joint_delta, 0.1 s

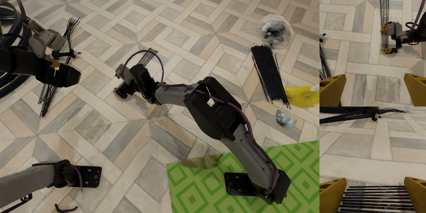R joints 49 152 106 22 -11 -9, 420 208 15, 45 80 -39, 89 -46 7, 94. L joints 7 75 75 -60 18 28, 316 315 225, 50 -25 -83, -45 -89 0, 93. Camera 53 1 553, 40 3 -91, 4 -100 -1

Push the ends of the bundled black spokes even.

R514488487512519501501 L500500500500500500501
